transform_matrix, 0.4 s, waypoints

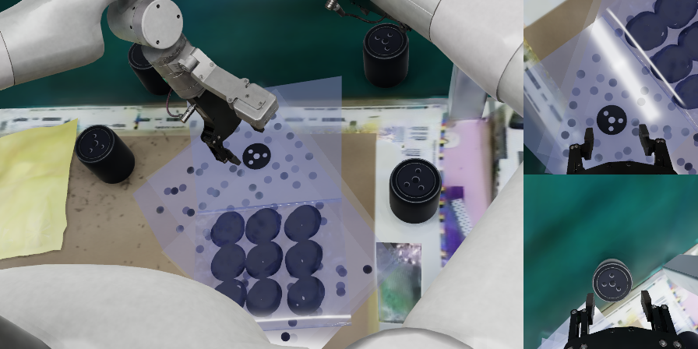R 563 -192 154, 30 -18 -94, -53 -85 -1, 56. L 412 17 59, -17 -30 -94, -88 48 0, 56. Camera 12 -212 856, 39 22 -90, 10 -98 -19
right matrix: 0.790 -0.534 0.301 0.563 -0.502 -0.845 -0.183 -0.192 0.353 -0.006 -0.936 0.154; gripper: 0.056
left matrix: -0.450 -0.877 -0.167 0.412 -0.823 0.480 -0.303 0.017 0.346 0.001 -0.938 0.059; gripper: 0.056

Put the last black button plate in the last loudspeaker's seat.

right matrix: 0.787 -0.542 0.294 0.563 -0.509 -0.841 -0.185 -0.191 0.348 -0.004 -0.938 0.154; gripper: 0.057
left matrix: -0.450 -0.877 -0.170 0.413 -0.822 0.481 -0.305 0.007 0.349 0.002 -0.937 0.051
